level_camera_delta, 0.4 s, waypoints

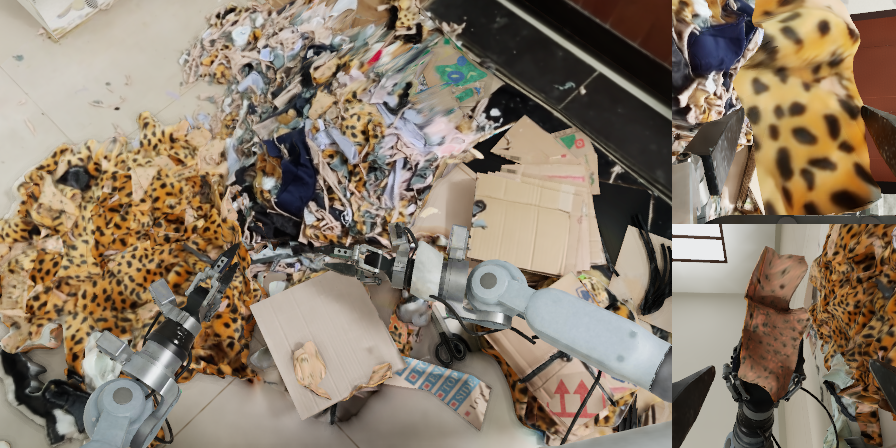R -28 913 312, -97 11 22, 13 99 6, 100. L -169 909 311, 49 15 86, 16 -98 9, 76. Camera 1181, 0 93 38, 100 0 0

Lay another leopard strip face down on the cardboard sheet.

R482493521486508510501 L546492488501497481485
